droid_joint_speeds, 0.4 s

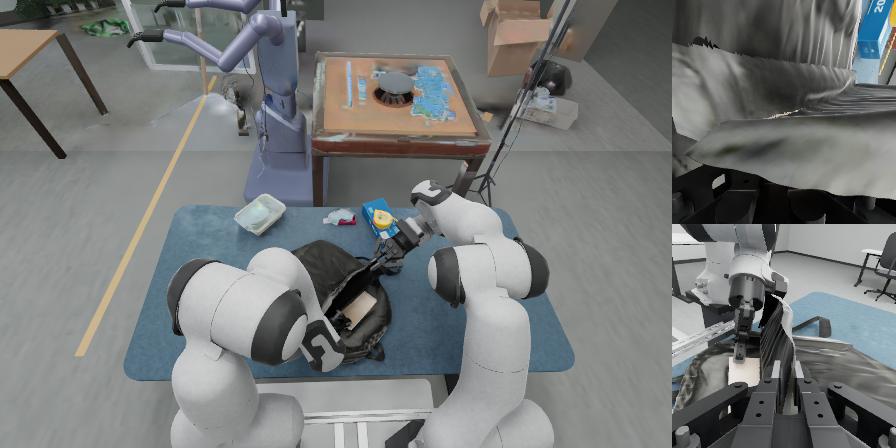R joints 9 35 -12 -103 55 79 160, 491 -64 184, -52 78 -35, 81 58 11, 9. L joints 5 7 -30 -163 -150 139 30, 333 21 68, 48 -62 -61, 54 -34 77, 5. Camera -98 78 1133, 62 -1 -78, 2 -100 3

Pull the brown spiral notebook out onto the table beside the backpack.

[0.00, 0.01, 0.01, 0.01, 0.00, 0.01, 0.00, 0.99, 0.22, 0.12, 0.17, -0.15, 1.00, -0.54, 0.01, 1.00]
